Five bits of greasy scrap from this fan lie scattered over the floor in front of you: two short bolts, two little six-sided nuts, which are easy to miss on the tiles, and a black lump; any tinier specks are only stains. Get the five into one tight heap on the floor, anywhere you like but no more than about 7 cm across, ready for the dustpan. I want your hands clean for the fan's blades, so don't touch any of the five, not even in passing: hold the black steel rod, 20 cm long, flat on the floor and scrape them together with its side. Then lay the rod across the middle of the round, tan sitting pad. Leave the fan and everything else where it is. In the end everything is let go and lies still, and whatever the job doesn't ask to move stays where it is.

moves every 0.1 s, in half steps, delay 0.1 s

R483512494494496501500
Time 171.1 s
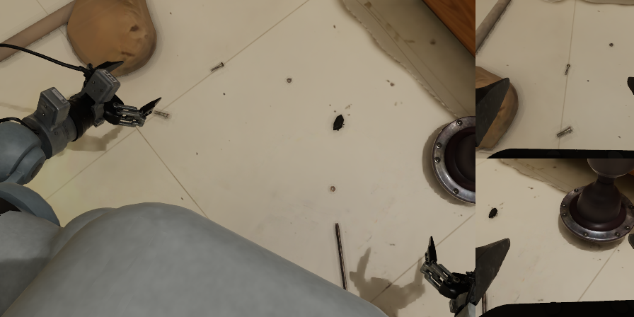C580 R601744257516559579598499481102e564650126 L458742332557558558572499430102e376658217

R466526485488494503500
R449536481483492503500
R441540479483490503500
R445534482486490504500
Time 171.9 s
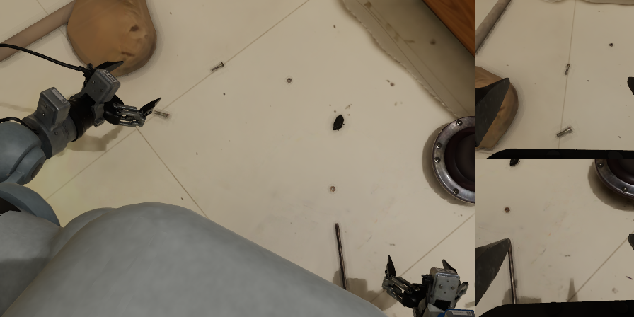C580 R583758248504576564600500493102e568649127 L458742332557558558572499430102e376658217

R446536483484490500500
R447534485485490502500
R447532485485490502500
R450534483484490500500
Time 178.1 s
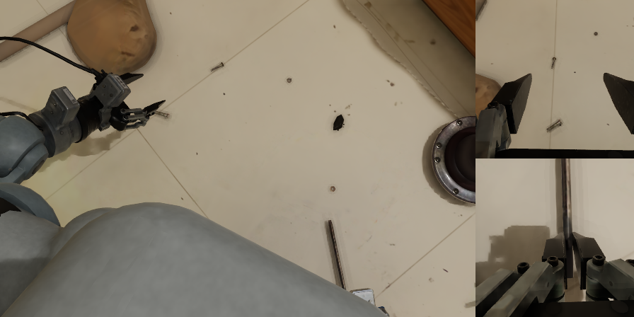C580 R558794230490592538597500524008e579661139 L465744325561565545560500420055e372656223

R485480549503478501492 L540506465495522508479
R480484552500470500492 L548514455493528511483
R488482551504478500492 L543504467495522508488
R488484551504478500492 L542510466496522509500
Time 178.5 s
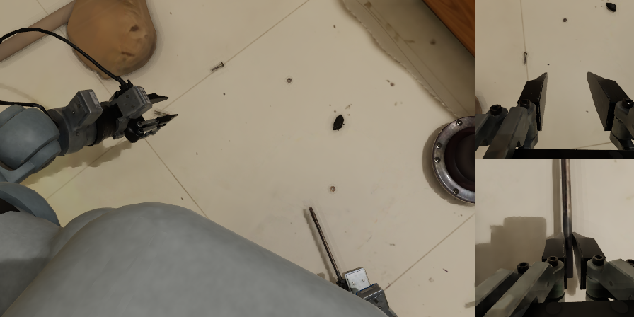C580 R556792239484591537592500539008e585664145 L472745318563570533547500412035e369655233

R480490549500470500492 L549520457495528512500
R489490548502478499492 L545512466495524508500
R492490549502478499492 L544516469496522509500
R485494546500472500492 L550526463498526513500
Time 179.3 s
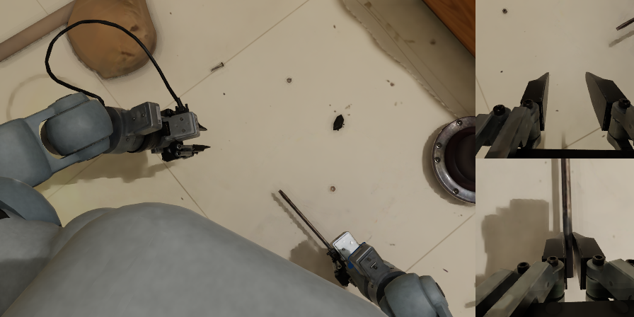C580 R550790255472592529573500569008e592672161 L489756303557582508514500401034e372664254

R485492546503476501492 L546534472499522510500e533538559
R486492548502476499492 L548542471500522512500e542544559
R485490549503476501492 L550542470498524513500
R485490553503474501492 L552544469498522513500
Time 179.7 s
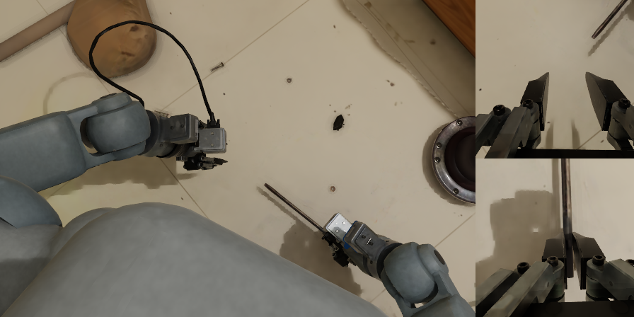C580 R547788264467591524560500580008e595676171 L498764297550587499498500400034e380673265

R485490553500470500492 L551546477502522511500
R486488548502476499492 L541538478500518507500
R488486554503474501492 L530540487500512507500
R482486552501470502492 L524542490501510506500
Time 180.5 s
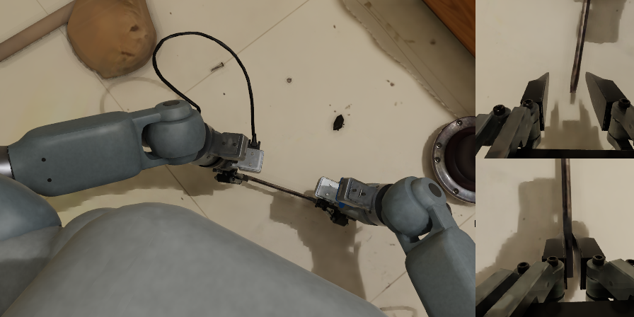C580 R542784280461591512530501595008e597681192 L509777292541591493483500402034e394684273

R491484524501486502492 L506512499500504500500e512514486
R495488519500490500492 L505510497
R496490516502492499492 L499510498
R494492513503494501492 L501506497
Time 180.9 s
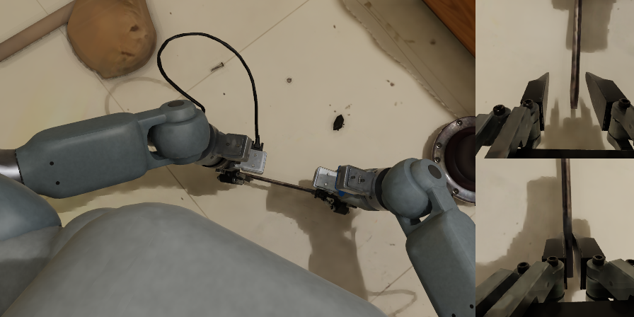C580 R541781284460591509523501597008e598681197 L510779292541591492481500402034e396686272

R496496505 L503508498501502502500
R497498502 L505512497
R497496502 L508514498499502503500e516514488
R497496502 L504510500e514514485
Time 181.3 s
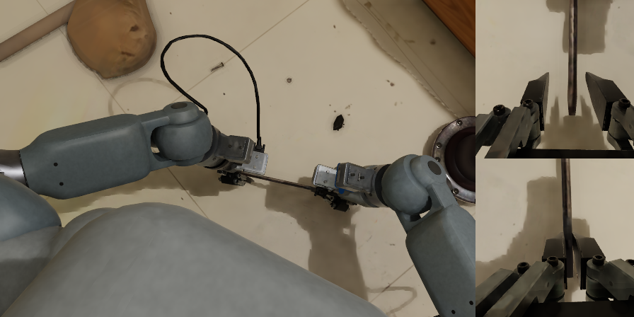C580 R541781284460591509522500598008e598681197 L511781291540591492479500402034e397687271

R497496502 L503504498
R497498502
R497498502
hold
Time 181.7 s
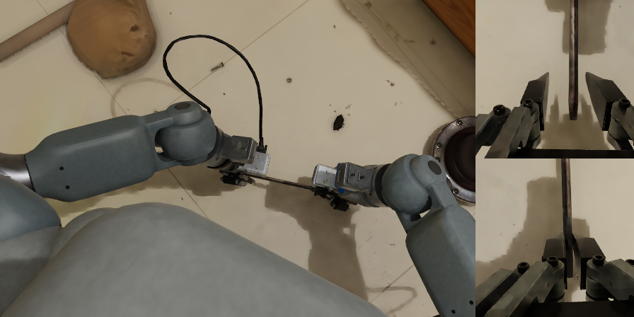C580 R541781284460591509522500598008e598681198 L511781291539591492479500402034e398688271

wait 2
Le495488526
Le491476554
L496502505e491470568
L498500504e495466570
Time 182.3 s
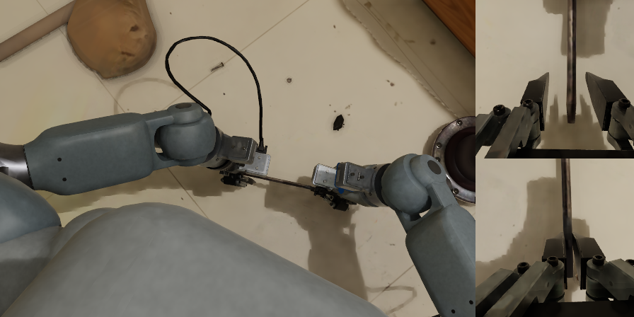C580 R541781285460591509522500598008e598682198 L512781291540591491480500402034e397685277

L495502503e497462576
L493502504e500456582
L489504502e503452584
L486504504e507450586
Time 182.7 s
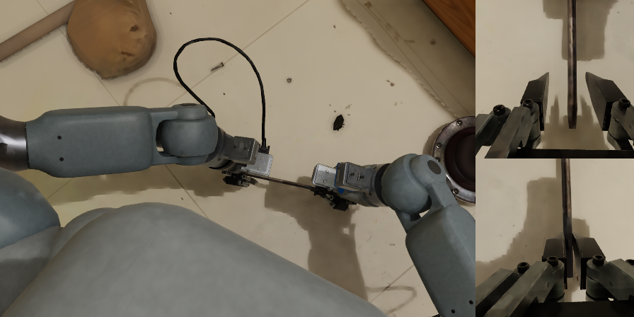C580 R541781285460591509522500598008e598682198 L513781290541591491479500402034e398680289

L487504505e512448586
L487504505e518446585
L485506506e521444583
L482506508e525442581
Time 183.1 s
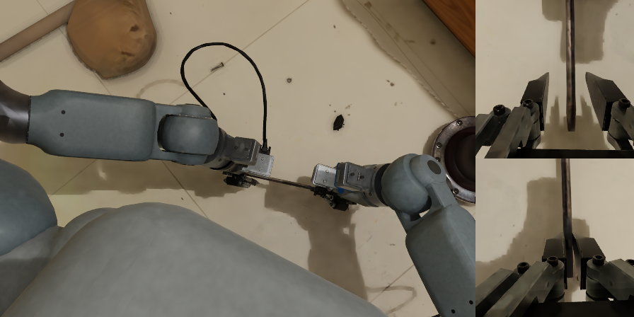C580 R541781285460591509522500598008e598682198 L513780290541591491478500402034e401673301

L483506510e531442579
L483506510e536442576
L483506510
L484506512
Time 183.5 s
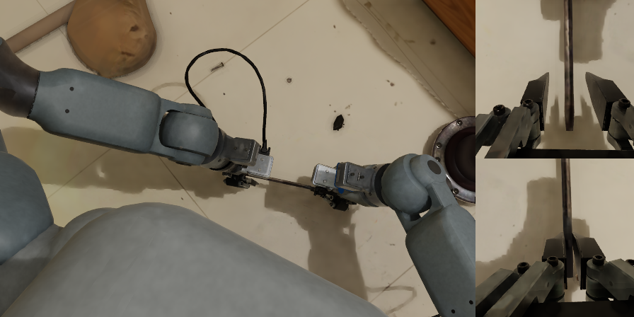C580 R541781285460591509522500598008e598682198 L513781290540591491478500403034e405666311

L488504507
L494502506
L495502503
L496502500
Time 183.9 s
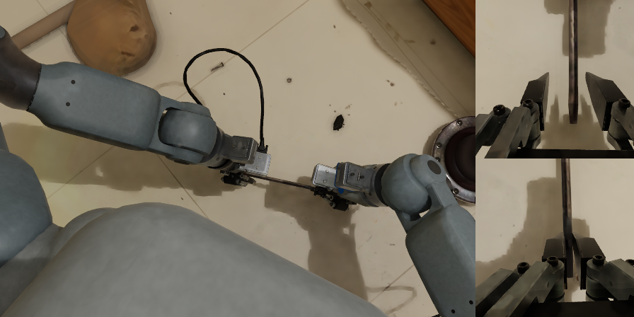C580 R541781285460591509522500598008e598682198 L511781291540591492479500402034e406664313

hold
hold
hold
hold
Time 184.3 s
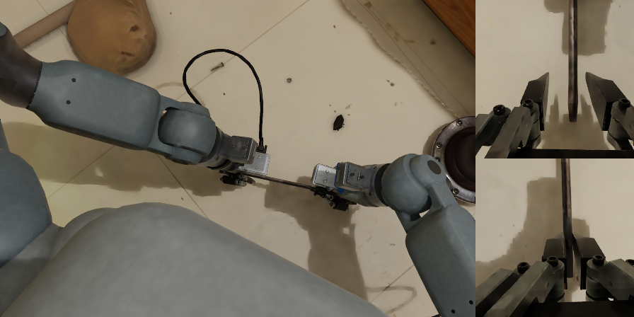C580 R541781285460591509522500598008e598682198 L511781291539591492479500402034e406663314

hold
L495500496
L489502493
L490502492500500500466
L495502491500500500466
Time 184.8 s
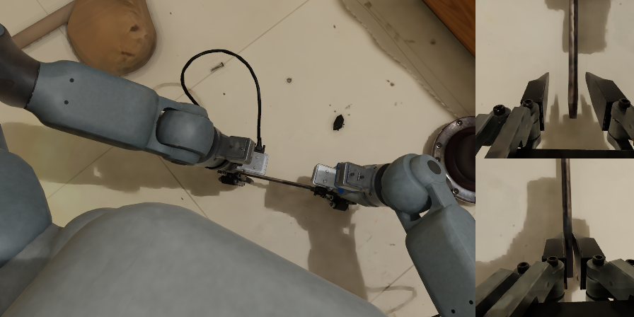C580 R541781285460591509522500598008e598682198 L510782291539592492480500402022e406663314

L499500494500500500478e511490514
L499500498500500500491e513486518
L500500500500502500491
L502500499500502500491
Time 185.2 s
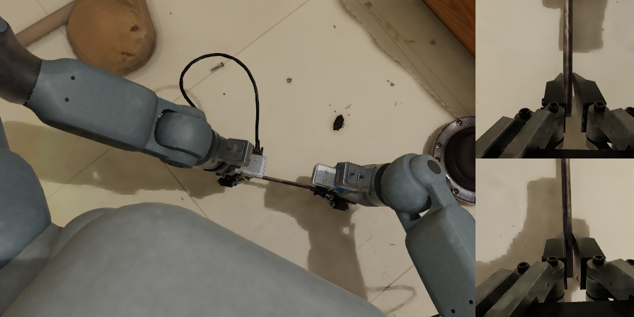C580 R541781285460591509522500598008e598682198 L509782290540591492480500402009e407662315

R502500499499500498524
R502500499499500498524
R511478498500500500520 L497500502500494500491e508488514
R520454498500500500506 L493498504500490500491e503488510
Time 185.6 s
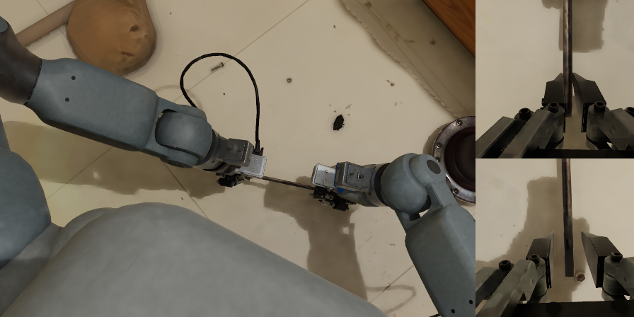C580 R541780284459591508521501598031e599680197 L509782291540592493482500402009e406661315

R533440497 L480498505500480500491
R537438492502502499500 L469500507500466500491
R543446482502510499500 L463504504498462501491
R544454476500514500500 L467500499497462499491e472500480
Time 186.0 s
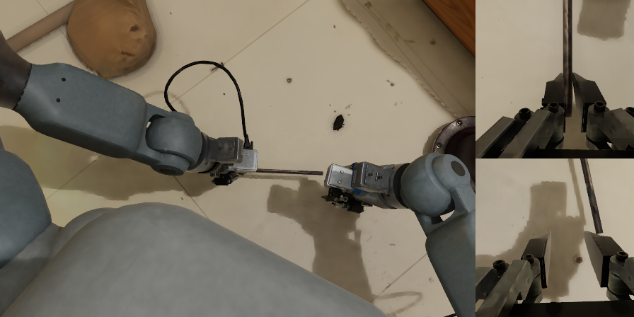C580 R548768282460591510524500597031e604675192 L504782293540592502503501400009e402661313

R542462468501518502500 L470500504499462498491e476500484
R544466469501520502500 L469502502500462500491
R544470465500522500500 L469502500497462499491
R543472470501522502500 L474500499497462499491
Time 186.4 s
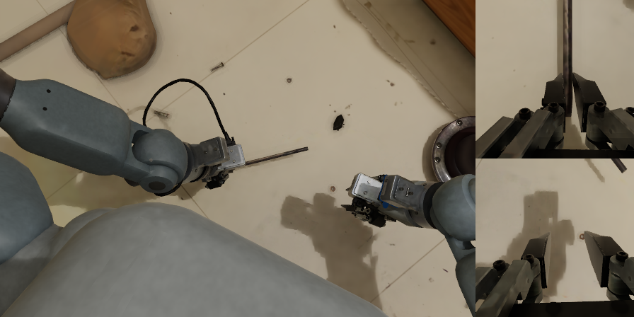C580 R557761276461591516538500593031e607666181 L498782295538591513531500405009e397662308

R540474469501520502500 L473502502500462500491
R543478470500520500500 L477502500499462498491
R539478472500518500500 L477504497497462499491
R540478474501516502500 L478504499500462500491
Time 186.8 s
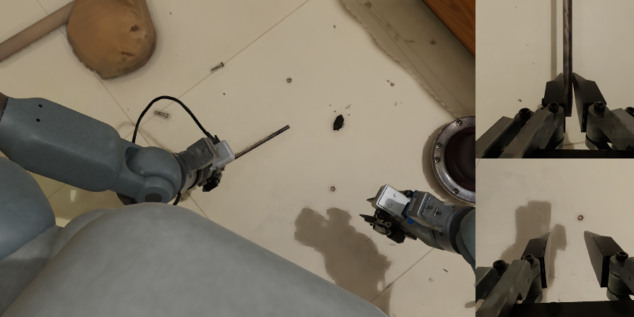C580 R564756270462590522550500586031e610657171 L492783297533591523557500418009e395665303

R539480475501516502500 L482504497500462500491
R538482478501516502500 L481504495497462499491
R533482478501516502500 L480504498499462498491
R535484477501516502500 L481504500499462498491
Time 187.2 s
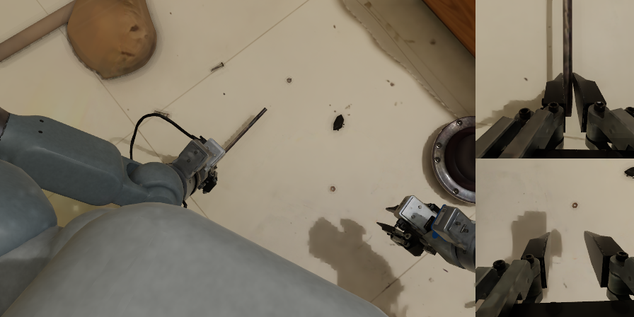C580 R572751267463589528560500580031e612647165 L488784298525591532578501437009e394669298

R532486479501514502500 L481506495497462499491
R532488479500512500500 L481506500500462500491
R528488481501512502500 L481508500500462500491
R528488481501512502500 L481508500498462501491
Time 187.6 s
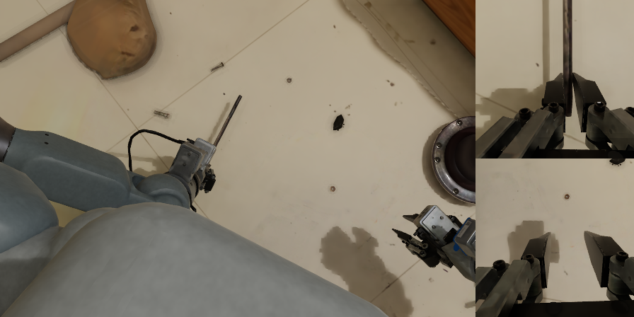C580 R578748263464587533568500573031e613637161 L484785298516591538592500462009e395674294

R528490481500512500500 L480508502498462501491
R525492483500512500500 L482508501499460498491
R520492483501510502500 L480510502500460500491
R520494483501508502500 L479512501500462500491
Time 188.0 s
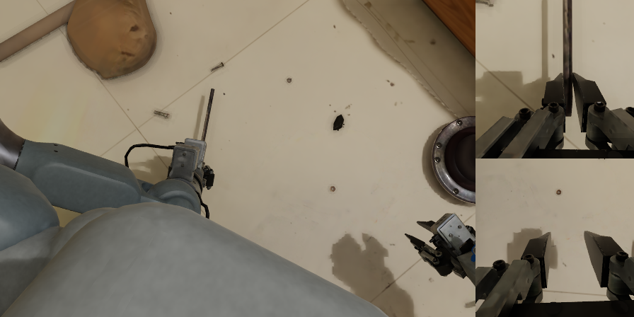C580 R582746260466586537574500567031e615627161 L479787299504591540600500490009e397679289

R521496485500508500500 L481512504500462500491
R522496487500510500500 L479512503498462501491
R519496489501508502500 L482510506500462500491
R515498486500506500500 L481512507500460500491
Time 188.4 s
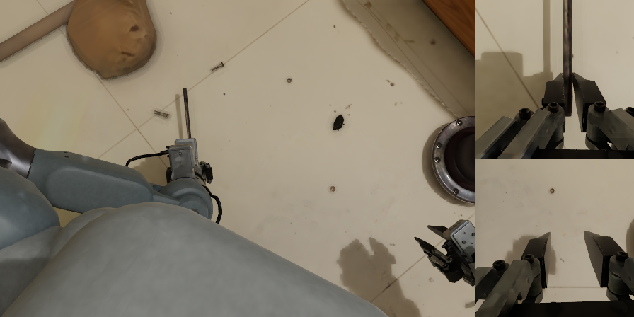C580 R586744259467585541578500563031e616620162 L475788300493591540598500518009e399683285

R517500485500506500500 L480514505497460499491
R513500487500506500500 L479514508500462500491e505522457
R512502488498506501500 L477514509500462500491e504524449
R510502489 L474518504497460499491
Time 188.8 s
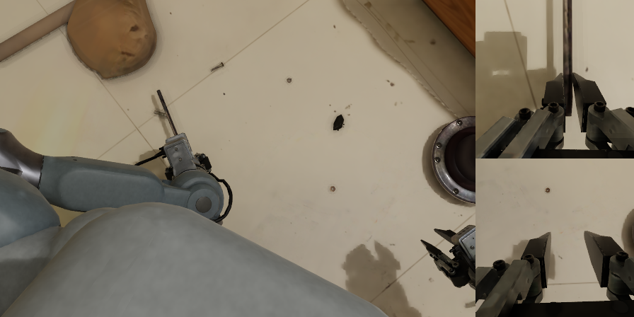C580 R588744257469585543581500559031e617615163 L471791301483592536589499545009e401687279

R511502491500504500500 L476520510498464501491
R509502492 L483522510500470500491e512522453
R507502491 L487522505499476498491e508522444
R506502494 L486516497497486499491
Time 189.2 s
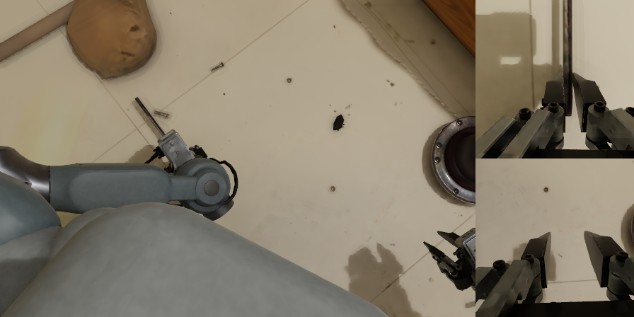C580 R589743257469585543582500558031e617613164 L467795303476592531577499564009e403691271

R507502496 L493512500498492501491
R506502494 L500514500e510514462
R504502495499502498500 L501516502499496498491e511516452
R504504495 L497514495499494498491
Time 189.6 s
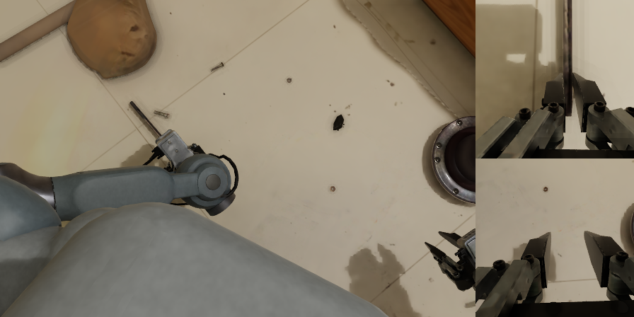C580 R590743257470585544582500557031e617612164 L467798304475592529575500566009e404693265

R501502495 L496512498500494500491
R502502496 L502512499
L502508499e509508472
Le505506474
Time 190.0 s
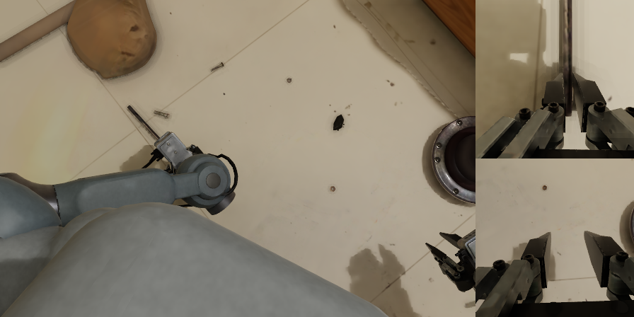C580 R590743256470585543582500557031e617612164 L466800304474592529573500568009e406694261

L501502495
hold
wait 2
L509500507499498498491
L517500513
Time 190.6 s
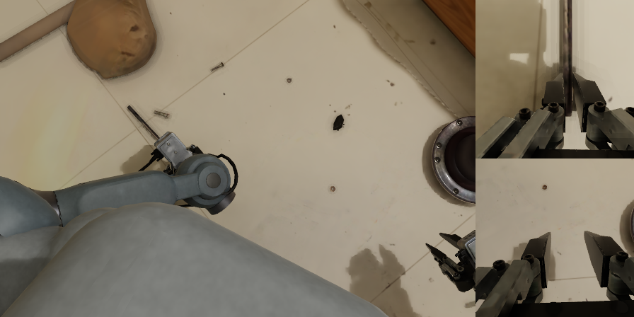C580 R590744256470585543582500557031e617612164 L466800303474593527573500569009e407695259

L530498531502496496491
L537498539501494495491e537518487
L544498546501494495491e545520485
L544500546502494496491
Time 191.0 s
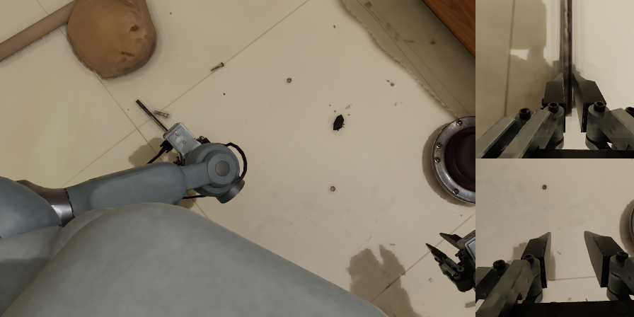C580 R590744256470585543582500557031e617612164 L474800310476593527571497571009e413697259

L542500547502496496491
L544500551
L541500550502502496491
L542498547502506496491
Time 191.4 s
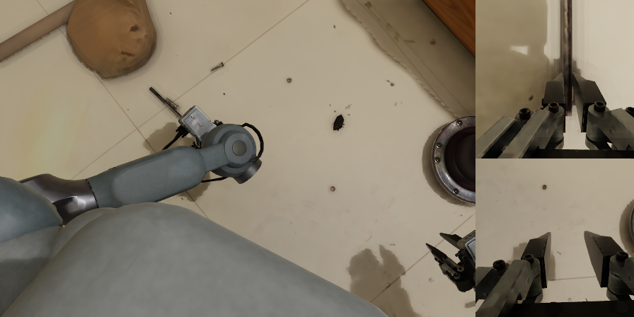C580 R590744256470585543582500557031e617612164 L482800319478593528570495571009e420700262

L535498540503512498491
L536498537503516498491
L529500529499524498491
L527498526499530498491
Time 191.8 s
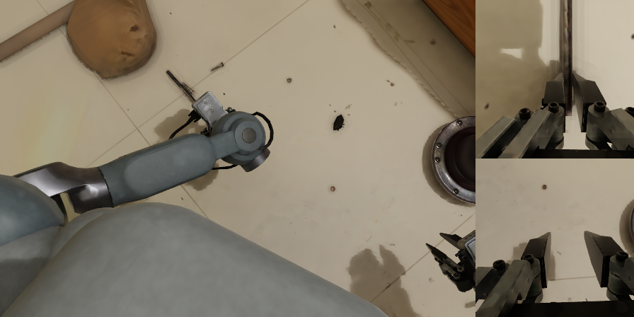C580 R590744256470585543582500557031e617612164 L489800325484594531578493562009e423700266

L517498525500536500491
L515498517500538500491
L513496513501538502491
L512496512498540501491
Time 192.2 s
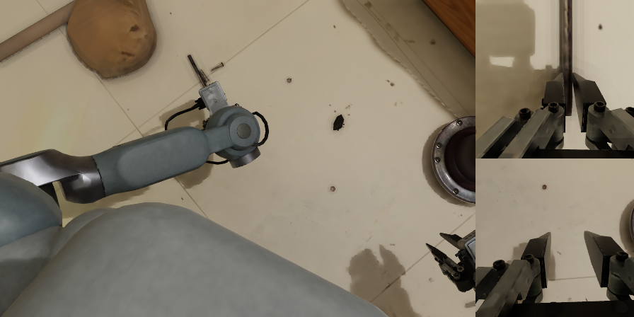C580 R590744256470585543582500557031e617612164 L492800329492594533592494540009e419698271

L511496510498540501491
L507496512499538503491
L510496508497538502491
L511496510497538502491
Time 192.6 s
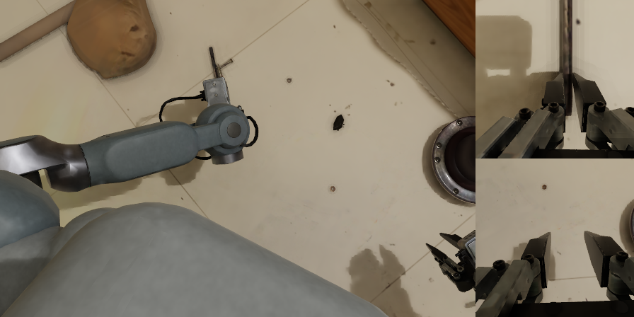C580 R590744256470585543582500557031e617612164 L494801330500595532599496512009e415694277

L511496510499538503491
L515496505499540503491
L519496505498540504491
L525496506499538505491
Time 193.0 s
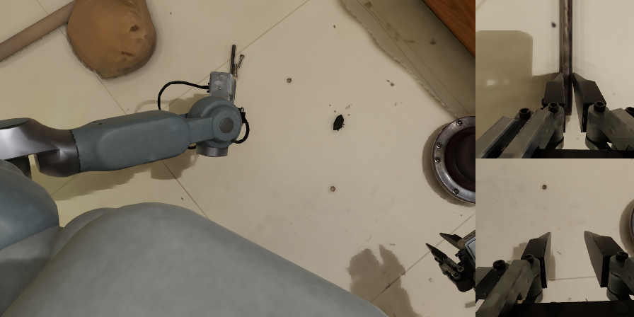C580 R590744256470585543582500557031e617612164 L497800330507596529599498483009e413691283

L532496502500532504491
L534498498500528504491
L540498493500522504491
L546498487500516504491
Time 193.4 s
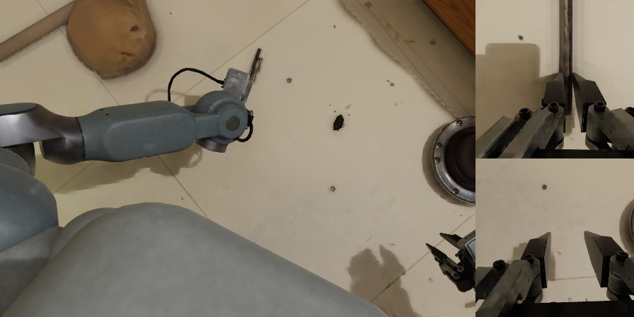C580 R590744256470585543582500557031e617612164 L503800329509596527593501464009e416690288

L550498482501512502491e537502522
L552500481501510502491e538502521
L552498481501508502491
L555498479
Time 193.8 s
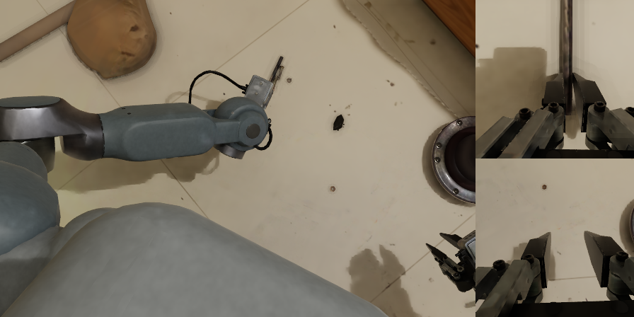C580 R590744256470585543582500557031e617612164 L514800325510596526590502457009e423691291

L549500480500506500491
L547500481500510500491e535500516
L542498484498518501491e528492528
L540498485499524498491
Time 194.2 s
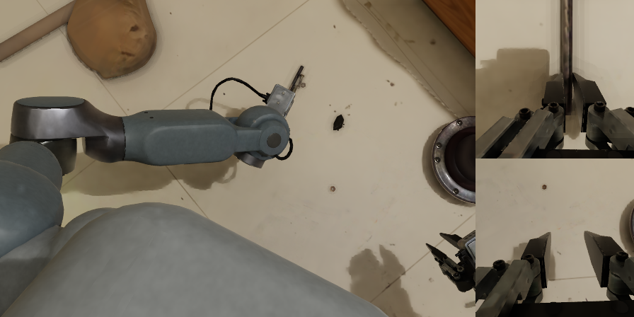C580 R590744256470585543582500557031e617612164 L523800320512596524587502450009e430692292

L532498491499530498491
L523500491498536501491
L515498502500538500491e508462560
L507498508500538500491e509454569
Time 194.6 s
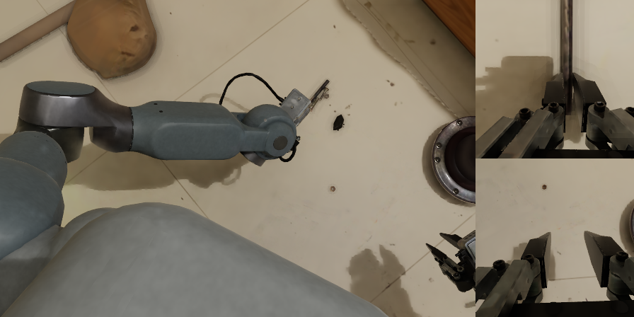C580 R590744256470585543582500557031e617612164 L529800317518597518572499431009e433689299

L501498513503540501491
L504498511501540502491
L502500508499538503491e522452557
L503498512501538502491e528444563
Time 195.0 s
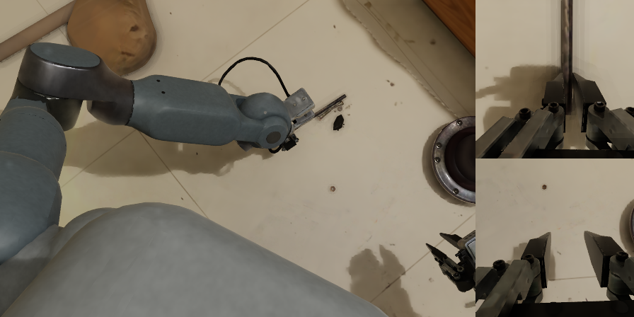C580 R590744256470585543582500557031e617612164 L531800317523597511550498413009e435681310

L499500517504540502491
L498500515502540503491
L502500511499538503491e540450544
L505500509501538502491e550446545
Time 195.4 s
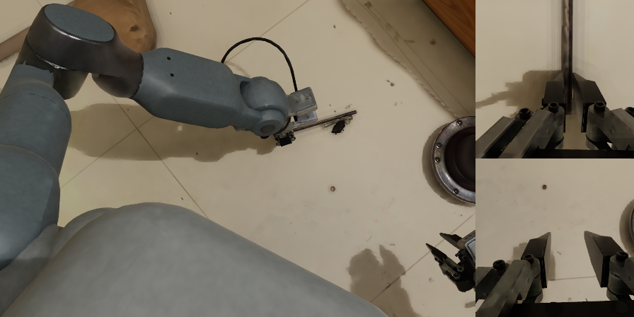C580 R590744256470585543582500557031e617612164 L531800317524597503524497403009e441672319

L503500510504540502491
L501500506502540503491
L503500498502540503491
L503500493504538502491e549462520
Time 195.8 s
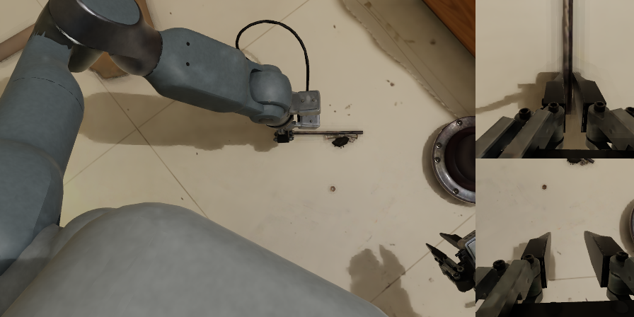C580 R590744256470585543582500557031e617612164 L533800317523597497494499400009e450664325

L499500479503534501491e542466517
L494498474503530501491
L488500461501520502491
L487498447501512502491
